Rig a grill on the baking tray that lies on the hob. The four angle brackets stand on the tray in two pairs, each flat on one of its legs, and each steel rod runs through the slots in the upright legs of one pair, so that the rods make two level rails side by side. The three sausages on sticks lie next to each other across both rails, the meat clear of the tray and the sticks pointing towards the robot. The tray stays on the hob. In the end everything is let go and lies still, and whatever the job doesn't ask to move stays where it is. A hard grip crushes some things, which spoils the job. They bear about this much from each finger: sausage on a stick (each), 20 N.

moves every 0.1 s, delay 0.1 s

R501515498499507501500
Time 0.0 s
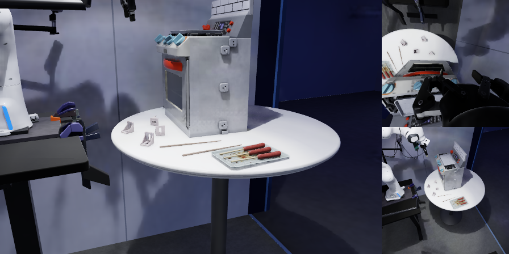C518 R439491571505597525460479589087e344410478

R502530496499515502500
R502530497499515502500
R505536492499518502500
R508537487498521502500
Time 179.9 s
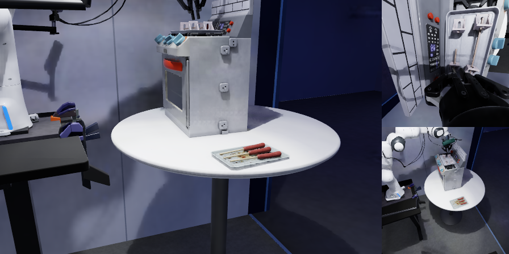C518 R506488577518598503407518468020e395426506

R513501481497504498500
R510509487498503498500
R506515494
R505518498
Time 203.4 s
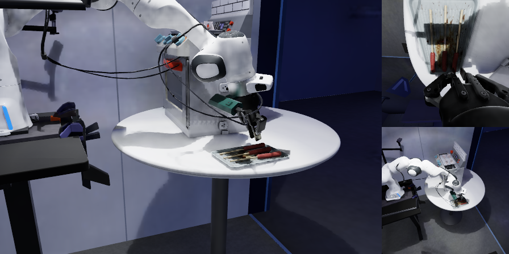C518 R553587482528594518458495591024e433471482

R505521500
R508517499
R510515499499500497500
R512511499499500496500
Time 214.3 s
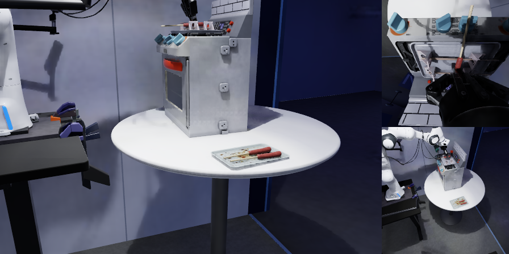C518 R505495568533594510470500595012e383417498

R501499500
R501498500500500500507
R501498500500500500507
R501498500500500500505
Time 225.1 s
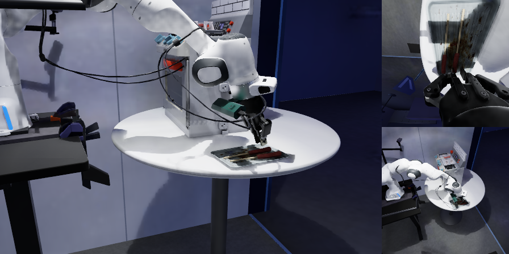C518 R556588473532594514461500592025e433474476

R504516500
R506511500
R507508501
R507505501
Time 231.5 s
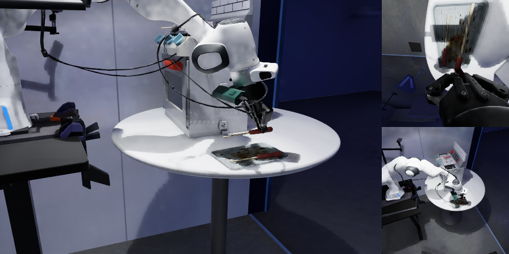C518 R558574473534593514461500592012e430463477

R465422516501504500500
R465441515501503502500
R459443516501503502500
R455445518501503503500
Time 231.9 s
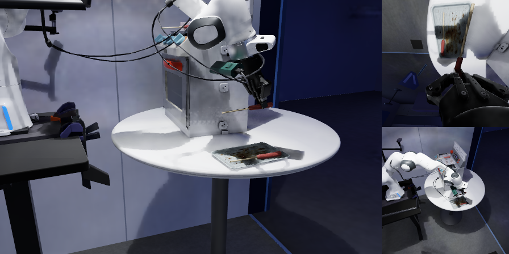C518 R556554477537592514464500593012e424450479

R453439521501503503500
R451433526501503503500
R449430530501502504500
R454450522501502504500
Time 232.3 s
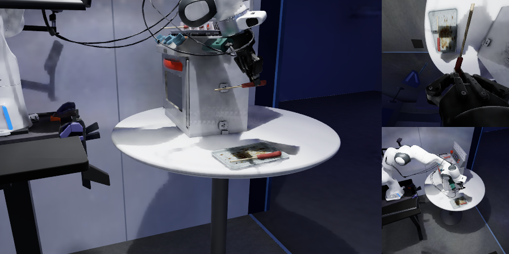C518 R550536484539591514466500594012e415438482

R454452523501502504500
R453453524501502504500
R452449531501502505500
R450443537501502504500
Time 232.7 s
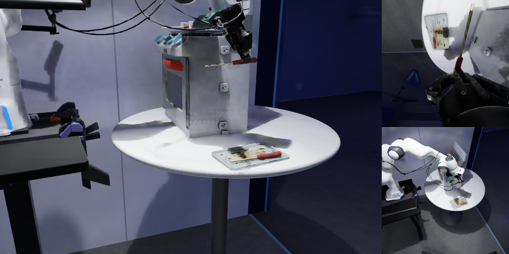C518 R543521492539591513468500595012e405428485

R449442542500501504500
R448443544500501504500
R448448547500501504500
R449453548500501504500
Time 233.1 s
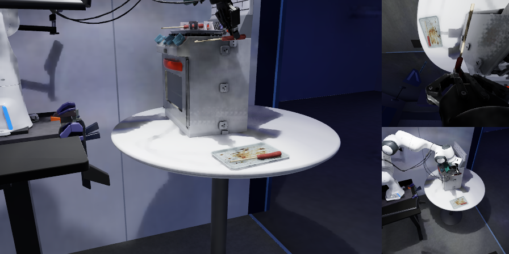C518 R535502506539591513469499595012e394421487

R450459550500501504500
R451463552500501504500
R455472549500501504500
R459479545500500504500
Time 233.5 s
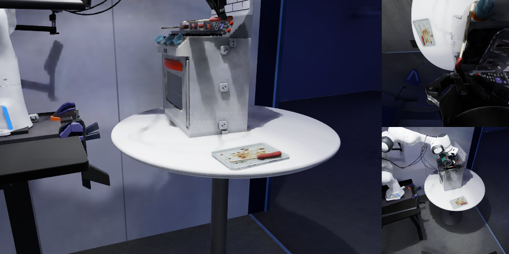C518 R526489523539591513470499595012e386417489

R462484540499500504500
R469492526499500504500
R471494527499500504500
R472495530499500504500
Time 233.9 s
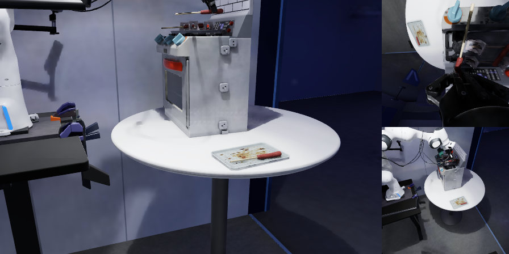C518 R520484535538592513470499596012e382415490

R471494537498500504500
R475495530498500504500
R476497532498499504500
R477500533499499504500
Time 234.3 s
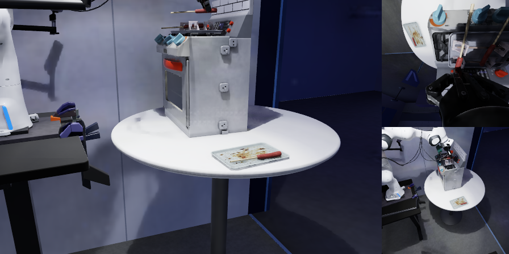C518 R515483545537592512471499596012e381415492

R477502538498499504500
R478508540498499503500
R481512538498500503500
R485514529498500503500
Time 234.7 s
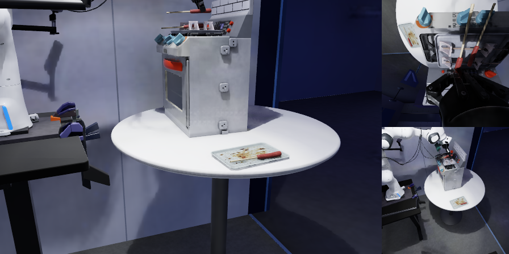C518 R510483557536592512470499595012e381415494

R490518518498500503500
R493519510498500503500
R495517506
R495516504
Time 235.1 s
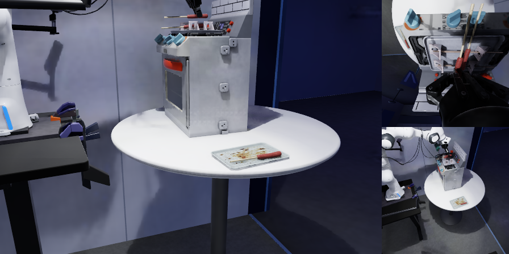C518 R509488561535593511471500596012e382416496

R495514503
R495512503
R495512503
R494513502
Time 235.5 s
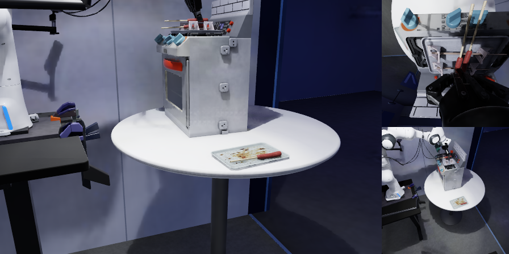C518 R509491562534593510471500596012e384417497

R493512502
R493512501
R492511501
R492509500
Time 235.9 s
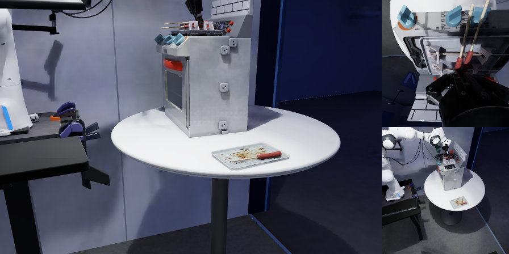C518 R510493562534593510471500596012e384417497

R491507500
R491506500
R491505500
R491505500
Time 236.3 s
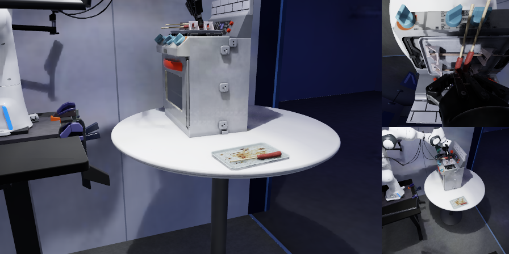C518 R510494562534593510471500596012e385418497

R491504500
R493502499
R494499498
R495497498
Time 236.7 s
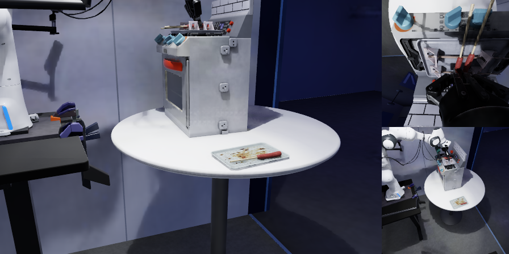C518 R508496563534594510470500595012e384417497

R497497498
R498498499500500500508
R500499499500500500508
R501501500500500500505
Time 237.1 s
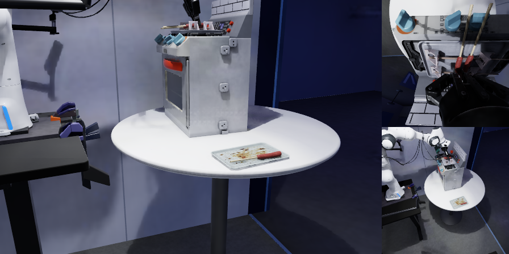C518 R507495562534594510470500595020e383417496

hold
R501501500
R502501500
R502501501
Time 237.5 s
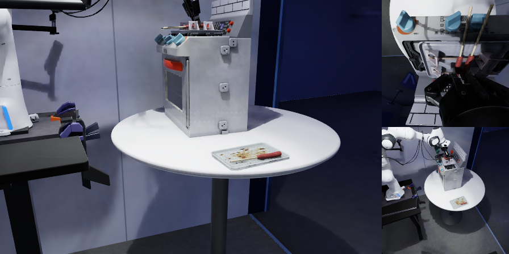C518 R507495562534594510470500595020e383417496

R502501501
R502501501
R502501501
R502501501
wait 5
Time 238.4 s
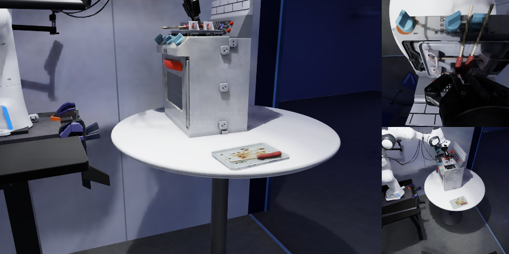C518 R507495562534594510470500595020e383417496

hold
hold
hold
R501481499
R502464498
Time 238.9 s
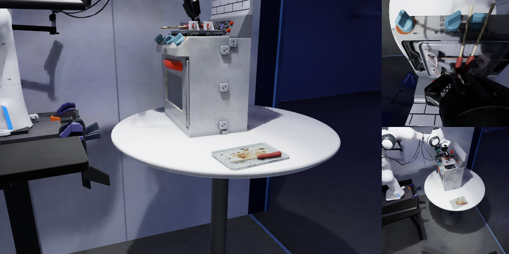C518 R508495562534593510470500595020e383417496

R506460485500500499500
R507462470500501500500
R509469458500501500500
R510481451499500500505
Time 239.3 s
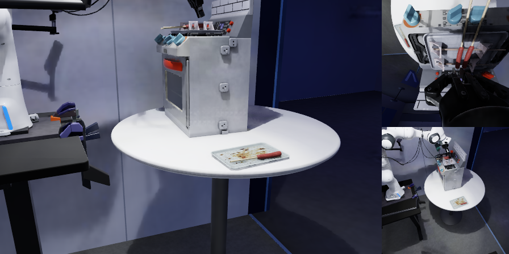C518 R512485558538592511473500596020e382416495

R510491451500499501505
R509498452
R503501465501498502500
R504505466501497501500
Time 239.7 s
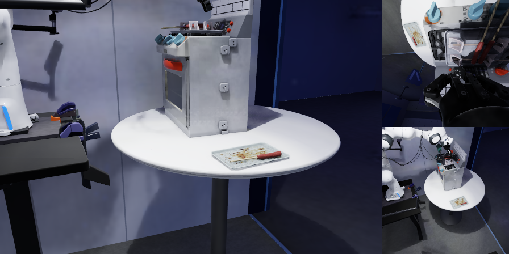C518 R518482544539592509474501597025e382416492

R505509466501497500500
R508512461502497499500
R505511468
R507514467
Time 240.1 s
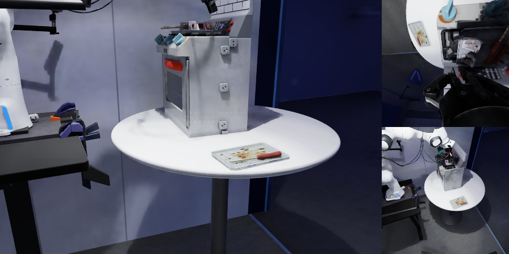C518 R522485533540591509475502597025e383416490

R508516467502498499500
R512519464
R509516471
R510518470
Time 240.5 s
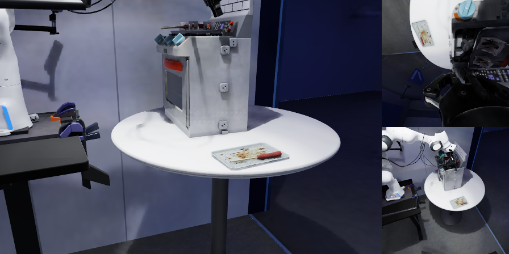C518 R525489525541591509475501597025e384416489

R512520470501497499500
R514523466502497499500
R511519473
R511521472
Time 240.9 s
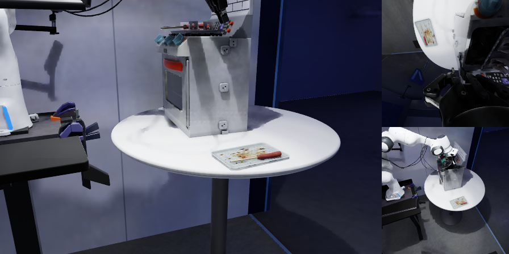C518 R530495514542590510475501597025e388418488

R512522472501498499500
R514525469
R512521474
R513523474
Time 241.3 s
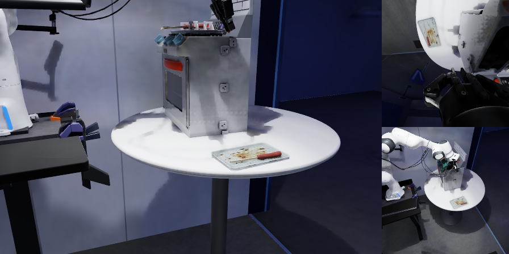C518 R534502506542590510475501597025e392420487

R514525474501498499500
R517527471501497498500
R515521476501497498500
R516524476501498499500
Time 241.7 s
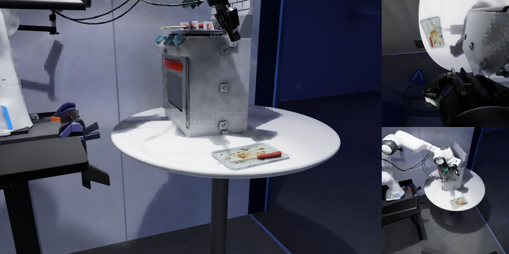C518 R537509499542590510475501597025e396422487

R518525476
R520528474501497499500
R518522480501497499500
R519525480501497499500
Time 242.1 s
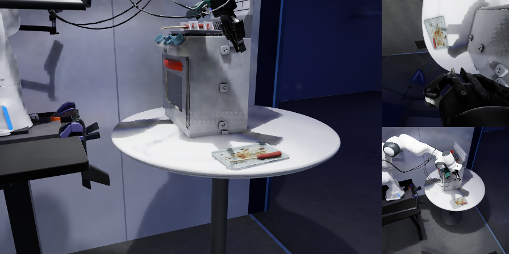C518 R541518490542590509475502597025e402426485

R520527481502497499500
R522531479502497498500
R519525482502497498500
R520527482501497499500
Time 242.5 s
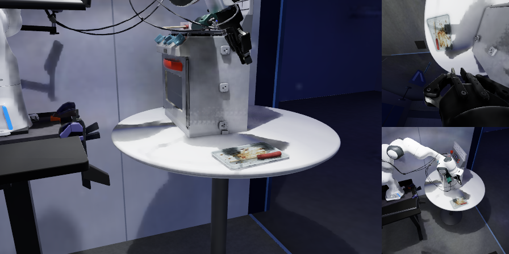C518 R545528483542590510474501597025e408431483

R520529482501497499500
R522532481501497499500
R519526485501497498500
R520529485501497498500
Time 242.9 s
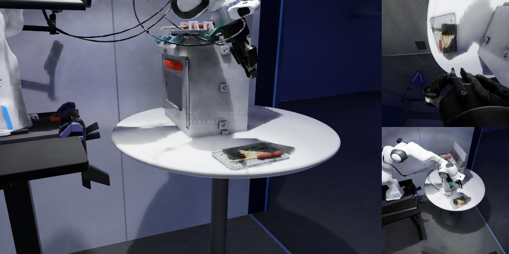C518 R549537478541591510474501596025e414437481

R521531485502497499500
R522534484502497499500
R519527486502497499500
R520530486501497498500
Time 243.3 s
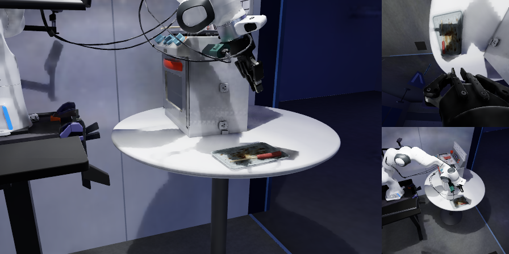C518 R552547473540591511473501596025e420443479

R520532487501497498500
R521537487501497499500
R519529490501497499500
R520532490501497499500
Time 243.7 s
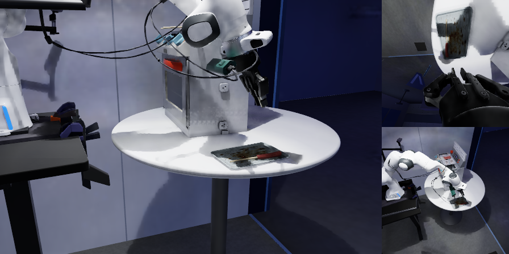C518 R555558468539591511472501596025e425452476

R520534491501497499500
R520538490501496499500
R517530492501496499500
R516529494501496499500
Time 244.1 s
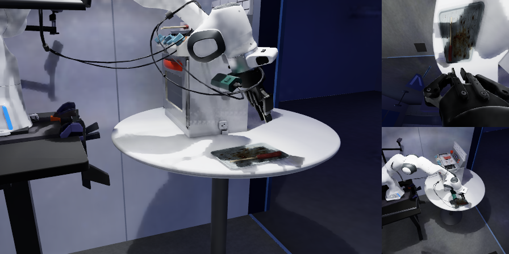C518 R558569466538592511471501596025e429461474

R515526495501497499500
R514523497501497499500
R512517498501497499500
R510515499501496499500
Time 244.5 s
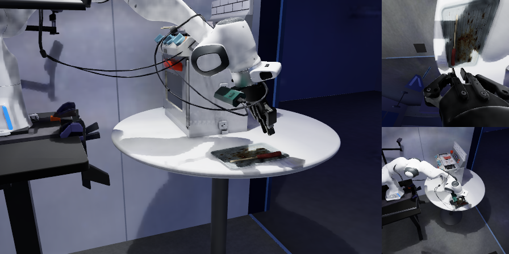C518 R560577464538592511471501596025e432468473

R509512500501496499500
R507510500501496499500
R507509500501497499500
R506506500501497499500
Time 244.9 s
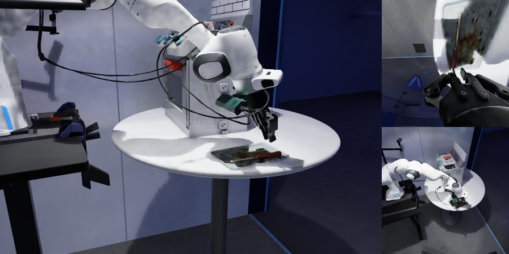C518 R561581464538592511470501595025e433472473

R506505501501497499500
R505505501501497499500
R505506501501497499500
R505506501501497499500
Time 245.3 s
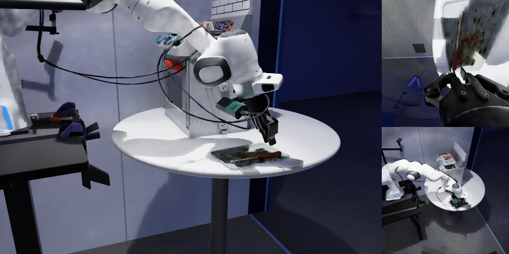C518 R561583464538592511470500595025e433475473

R505503500501497499500
R505500500501497499500
R505498500501497499500
R505497501501497499500
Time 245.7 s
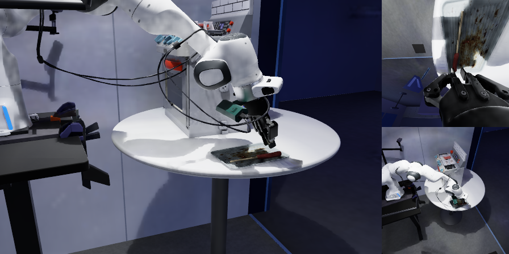C518 R561585464538592512470500595025e433476472

R504497501501497499500
R503498501
R502499501
hold
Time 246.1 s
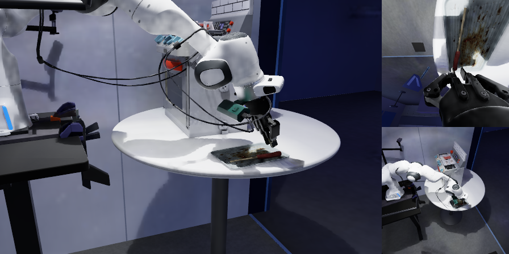C518 R563584463539591512468501595025e433477472

hold
R499501502
hold
hold
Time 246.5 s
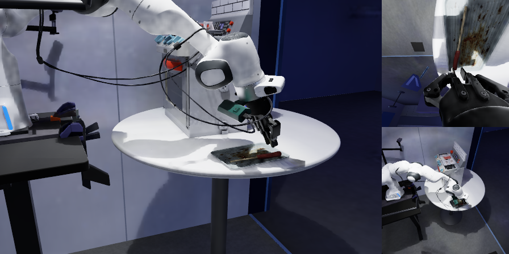C518 R563584464538591514468500595025e434477472

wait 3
R499506500
R499513500499501500500
R499517500
R500520500
R503518500
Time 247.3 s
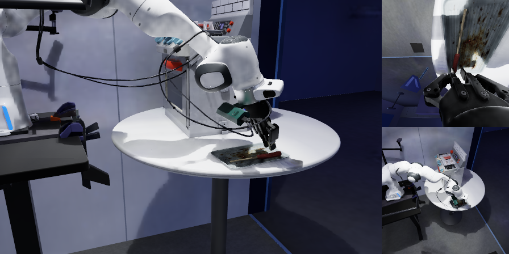C518 R561588464537592514468499595025e434479472

R504515500
R505511500
R506508500
R506504500499501497500
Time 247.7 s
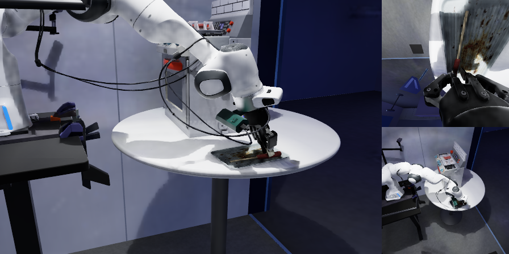C518 R561593464536592514468498595025e434482472

R506501500499501497500
R506500499499501497500
R505499499499501498500
R505499499499501498500
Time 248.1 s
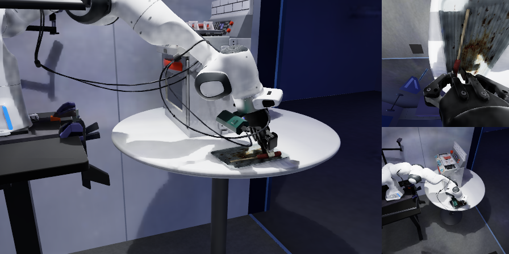C518 R561593464537592514468498595025e434483472

R504500499
R503501500
hold
hold
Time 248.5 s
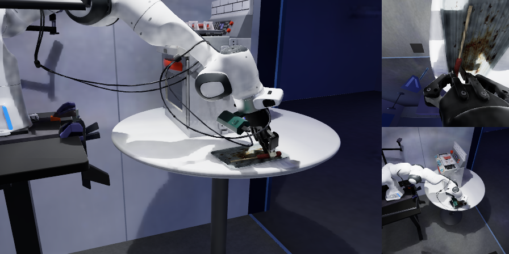C518 R562593464538592513468499595025e434484472

hold
R500499500500501500487
R500499499500501500487
R499499499500501500490
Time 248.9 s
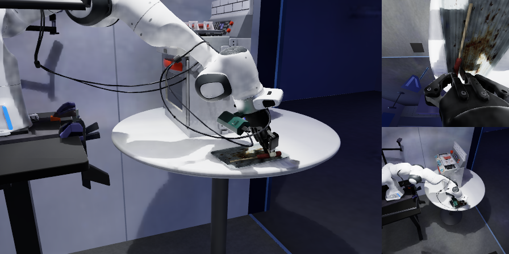C518 R563593464538591513468500595012e434484472

hold
hold
hold
hold
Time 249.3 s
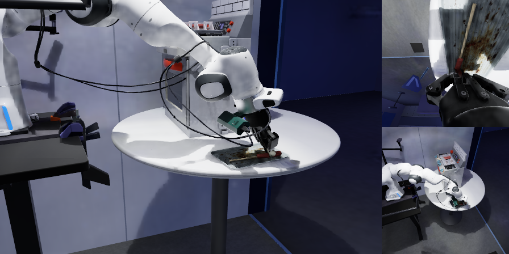C518 R563593464539591513469500595012e434484472

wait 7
R498495500
R499490500
R499479500
R498469500
R497462500
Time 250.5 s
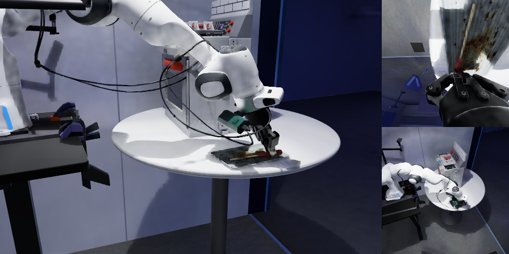C518 R564591464540591513469500595012e434483472

R495460500
R492467500
R490475501500500503500
R489486501500499504500
